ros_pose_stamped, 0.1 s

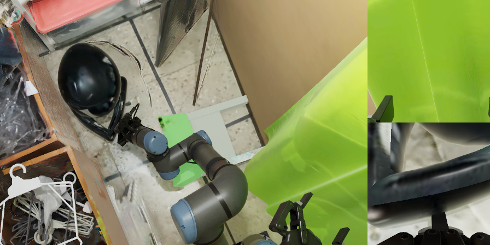R 650 98 32, 51 34 -79, 54 -84 -1, 0. L 128 -240 942, 43 -84 -33, -90 -41 -15, 88. Camera 207 18 1808, 20 -9 -98, -39 -92 0
right_pose: {position: {x: 0.6500, y: 0.0977, z: 0.0324}, orientation: {x: -0.908, y: -0.267, z: -0.310, w: 0.094}}
right_gripper: {position: 0.0002}
left_pose: {position: {x: 0.1281, y: -0.2397, z: 0.9416}, orientation: {x: 0.660, y: -0.477, z: 0.517, w: 0.264}}
left_gripper: {position: 0.0876}

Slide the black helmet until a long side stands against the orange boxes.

right_pose: {position: {x: 0.6477, y: 0.1105, z: 0.0328}, orientation: {x: -0.905, y: -0.275, z: -0.309, w: 0.097}}
right_gripper: {position: 0.0000}
left_pose: {position: {x: 0.1281, y: -0.2398, z: 0.9416}, orientation: {x: 0.660, y: -0.476, z: 0.518, w: 0.263}}
